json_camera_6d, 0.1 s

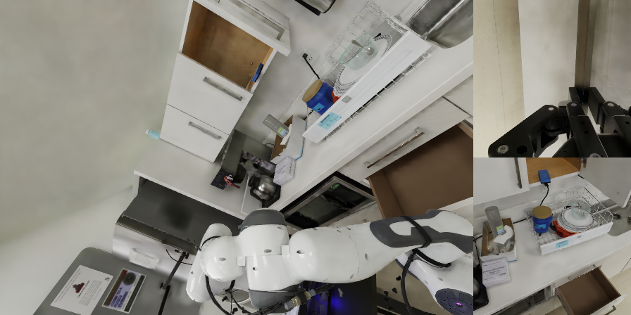R 721 243 611, 75 -18 63, -50 -78 37, 17. Camera 574, -89 -43 -16
{"arm": {"position": [0.721, 0.243, 0.611], "rotation": [-0.422, 0.599, 0.680, -0.502, -0.780, 0.374], "gripper": 0.017}}

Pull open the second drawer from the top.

{"arm": {"position": [0.719, 0.241, 0.611], "rotation": [-0.415, 0.603, 0.682, -0.504, -0.776, 0.379], "gripper": 0.004}}
